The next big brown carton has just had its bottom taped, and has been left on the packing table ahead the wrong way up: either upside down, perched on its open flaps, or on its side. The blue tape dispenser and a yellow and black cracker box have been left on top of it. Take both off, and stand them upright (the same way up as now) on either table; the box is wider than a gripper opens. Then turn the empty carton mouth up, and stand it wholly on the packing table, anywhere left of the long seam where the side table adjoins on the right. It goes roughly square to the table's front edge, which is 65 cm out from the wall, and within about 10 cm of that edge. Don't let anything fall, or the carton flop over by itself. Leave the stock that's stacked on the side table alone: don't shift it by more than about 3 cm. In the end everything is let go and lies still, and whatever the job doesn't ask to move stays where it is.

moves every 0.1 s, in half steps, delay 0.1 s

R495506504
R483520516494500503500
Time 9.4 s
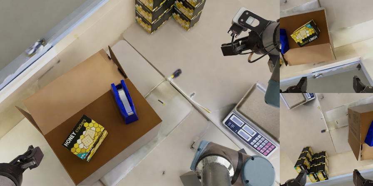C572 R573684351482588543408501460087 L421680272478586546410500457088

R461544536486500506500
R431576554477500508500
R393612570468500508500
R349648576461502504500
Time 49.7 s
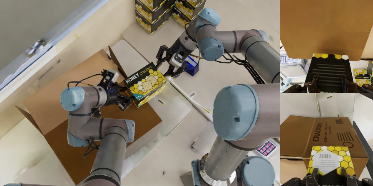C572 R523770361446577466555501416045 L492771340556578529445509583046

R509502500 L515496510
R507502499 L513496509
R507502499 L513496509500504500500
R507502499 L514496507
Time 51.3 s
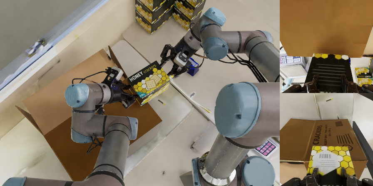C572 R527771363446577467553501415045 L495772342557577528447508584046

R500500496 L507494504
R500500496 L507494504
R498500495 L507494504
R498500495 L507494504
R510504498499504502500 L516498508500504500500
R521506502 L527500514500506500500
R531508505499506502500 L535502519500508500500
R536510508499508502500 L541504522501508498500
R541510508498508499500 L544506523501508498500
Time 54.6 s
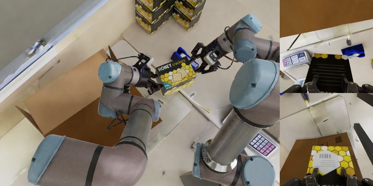C572 R560782371440577479534501406045 L524783357561578516465509593046

R539526503497508501500 L547520518501510498500
R539526503497508501500 L547520518501510498500
R531522501497506501500 L540514514501508498500
R531522501499506502500 L538516513500508500500
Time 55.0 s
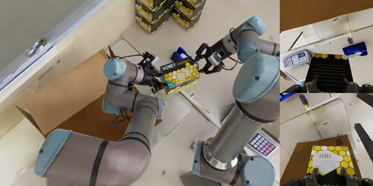C572 R565784371439577481531501405045 L529785359562577514468509595046

R531524501499506502500 L538518513500508500500
R533528502499508502500 L542520515500508500500
R536530501500508500500 L543522516501508498500
R536530501500508500500 L543524516501508498500
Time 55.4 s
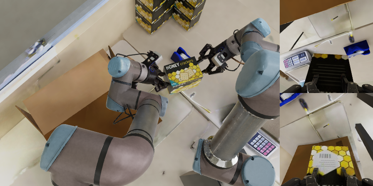C572 R569787372439577482528501404045 L532788361562578512471509595046

R536530501498508499500 L545524517501510498500
R536530501497508501500 L545524517501510498500
R528524499497506501500 L538518513500508500500
R528526499497508501500 L536518513500508500500
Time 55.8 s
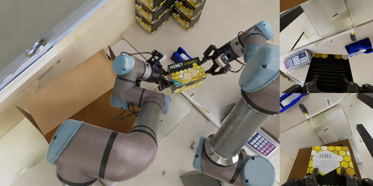C572 R574790373438577484525501403045 L537791363563577510474509596046

R528528499499508502500 L536520513500508500500
R530530500499508502500 L538524513501508498500
R532532499499508502500 L543526514501508498500
R533534502499508502500 L543526514501510498500
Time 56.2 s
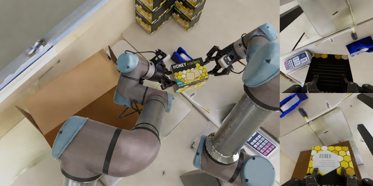C572 R577793373438577486522501403045 L540794364563577508477509597046

R531534501499508502500 L543526514501510498500
R531532501499508502500 L543526514500510500500
R525528500499506502500 L536522513500508500500
R523526499499506502500 L535520512500506500500
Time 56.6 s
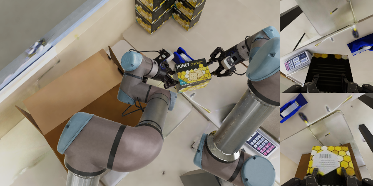C572 R582797374437577488519501402045 L544798366563577506480509598046

R522524498 L531520510501506498500
R519524499497506501500 L529518509501506498500
R517522498 L528518508501506498500
R515522497 L528516508501506498500
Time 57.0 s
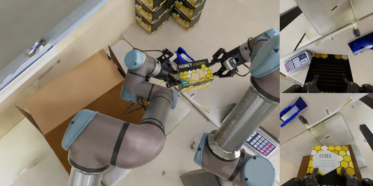C572 R584800374437577490517501401045 L547801367563577505482509598046

R515520497500504500500 L526514507
R513518498500504500500 L524512506500506500500
R513518498 L524510506
R509516496 L520508504
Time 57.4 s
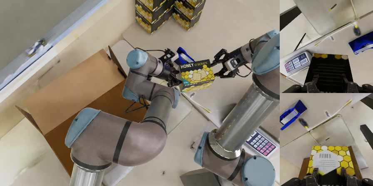C572 R587802374437577491515501401045 L549803368563577503484509598046

R508514498499504502500 L520508504
R506514497 L519506503
R506512497 L519506503501504498500
R505512496 L516506504
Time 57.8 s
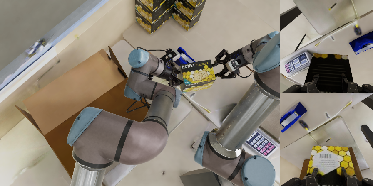C572 R588803374437577492514501401045 L550804369563577503485509598046

R504510497 L516504504
R502510496 L515504501
R502508496497502501500 L514502503
R502508496 L515502501
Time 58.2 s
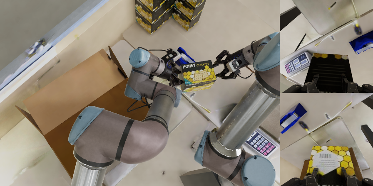C572 R589804374437577492514501401045 L551805369564577502486509599046

R502508496 L515502501502504501500
R504508497 L515502501
R504508497499502502500 L514502503
R504508497 L514502503
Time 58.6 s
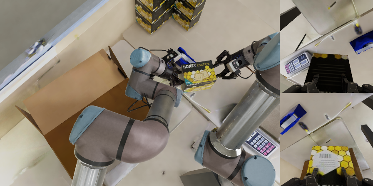C572 R590805374437577492513500401045 L552806369563577502487509599046

R502508496 L514502503
R502508496 L514502503
R502508496500502500500 L514502503
R499506497 L512500502
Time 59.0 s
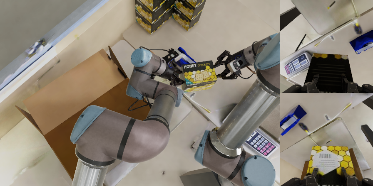C572 R590805375437577492513501401045 L553806370563578502487508599046

R499504497 L511500501
R497504496 L509498500
R496502495 L509498500
R496502495 L509498500
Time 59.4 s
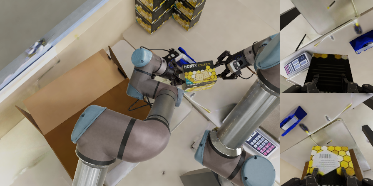C572 R591806375437577493512501401045 L553807370563578502487508599046

R496502495 L509498500
R496502495 L509496500
R496502495 L509496500
R505512496499502502500 L517506502501504498500
R511520497499504502500 L524514506501506498500
R518528496499506502500 L531522510501508498500
R522534498499508502500 L536528510501508498500
R524536497499508502500 L537530511501510498500
R526538498497508501500 L539532512500510500500
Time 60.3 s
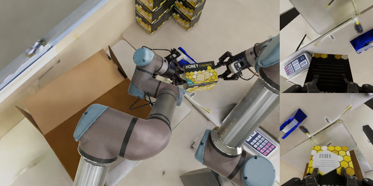C572 R593809375437577495510501400045 L555810371563577500490508599046

R526538498497508501500 L539532512500510500500
R522532498497508501500 L534526509500508500500
R522532498499508502500 L534526509501508498500
R522534498499508502500 L534526509501508498500
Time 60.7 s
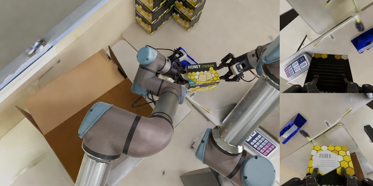C572 R597813375437577496506501400045 L559814372563578498493508599046

R522536498499508502500 L536530510501508498500
R523538499499508502500 L537532511501508498500
R523540499499508502500 L537534511500508500500
R523540499499508502500 L537534511500510500500
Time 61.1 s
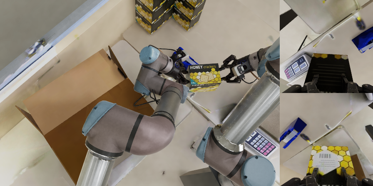C572 R600817375436577499503501400045 L562818374563577496496508600046

R523540499499508502500 L537534511500510500500
R519534499499506502500 L534526509499508497500
R519534499499506502500 L532528508499508497500
R519534499499506502500 L533528506499506497500
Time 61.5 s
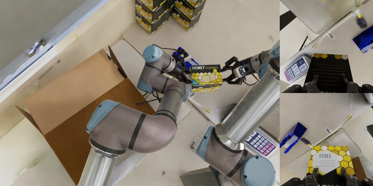C572 R603822375436577500500501400045 L565823375563578494499508600046

R521538500499506502500 L535532507501506498500
R521540500499506502500 L536534508500506500500
R522540501499506502500 L536536508500506500500
R522542501499506502500 L536536508500508500500
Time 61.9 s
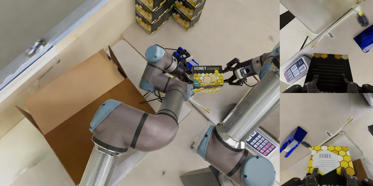C572 R606826376436577502498501400045 L568827376563577493501509600046

R522542501499506502500 L536536508500508500500
R516534499 L531528505501506498500
R516534499 L531528505
R516536499 L532530503
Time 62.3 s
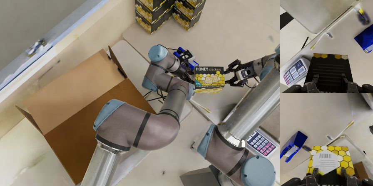C572 R609830376436577503496501400045 L571831377563577491504509600046

R517538502 L534532504
R520542501 L534536504
R521542502 L536536505
R521544502 L537538504
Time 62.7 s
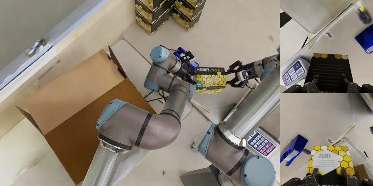C572 R612835377436577504495501400045 L573836378563577491504509600046

R521544502 L537538504
R515534501 L530528503
R515536501 L530528503
R515536501 L530530503
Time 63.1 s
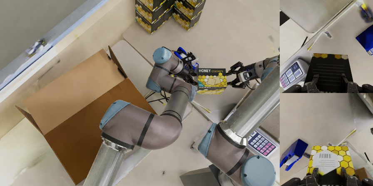C572 R615839377436577504495501400045 L576840379563577491504509600046

R515540501 L532534503
R517542502 L532536503
R519544503 L534538504
R519544503 L534538504
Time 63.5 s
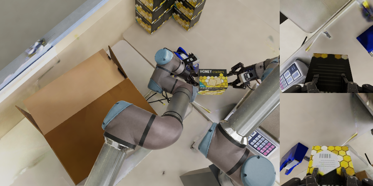C572 R617844378436577504495501400045 L579845379563577491504509600046

R520546501 L534538504
R513536500 L529530502
R513536500 L529530502
R513536500 L529530502
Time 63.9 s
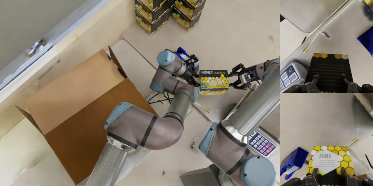C572 R620848379436577504495501400045 L581849380563577491504508600046

R515540501 L530534503
R515544501 L530538503
R515546501 L532540503
R518546500 L532540503
